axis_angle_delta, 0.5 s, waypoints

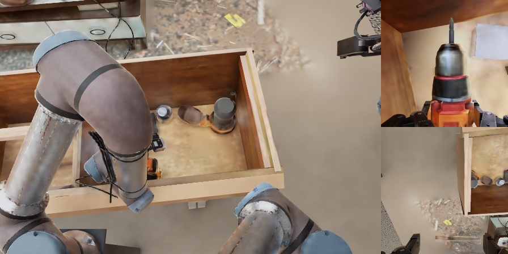R 378 -367 829, 49 -1 -87, -1 100 -1, 88. L 336 167 196, -1 0 -100, 99 -10 -1, 59. Camera 10 -33 1312, 40 2 -92, 0 -100 -2

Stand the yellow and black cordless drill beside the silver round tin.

left position: 0.7 -0.3 3.4; rotation: 0.00 0.00 1.00 1.3; gripper: 1.9
